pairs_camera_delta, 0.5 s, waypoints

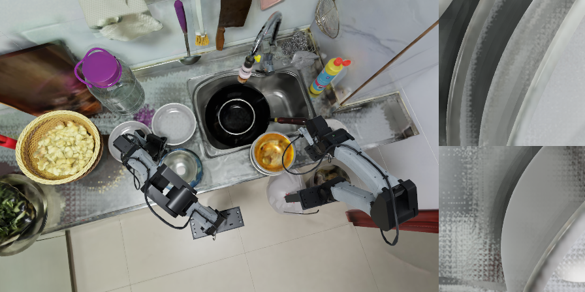R 396 14 1041, 19 10 98, 80 -59 -10, 6. L -232 -26 1068, 35 -41 84, 30 -80 -51, 5. Camera 1085, 0 -23 -97

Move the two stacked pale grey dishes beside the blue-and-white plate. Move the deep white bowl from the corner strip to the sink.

R: position x=+0 y=+1 z=+1 rotation rx=-0.5 ry=+0.2 rz=-0.1 grip=-6 | L: position x=-3 y=-2 z=+2 rotation rx=+0.3 ry=+0.4 rz=-0.1 grip=-5
